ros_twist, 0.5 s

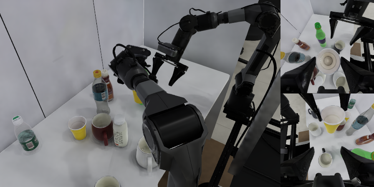R 265 -91 225, 9 64 -77, 98 -18 -3, 79. L 299 14 258, 18 -61 -78, -97 -24 -3, 73. Camera -41 519 754, 41 -62 -67, -83 -56 0

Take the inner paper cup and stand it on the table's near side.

right_twist: {linear: {x: 0.004, y: 0.067, z: -0.020}, angular: {x: 0.19, y: -0.06, z: 0.20}}
right_gripper: {position: 0.080}
left_twist: {linear: {x: -0.038, y: -0.037, z: 0.005}, angular: {x: -0.06, y: 0.00, z: -0.34}}
left_gripper: {position: 0.071}
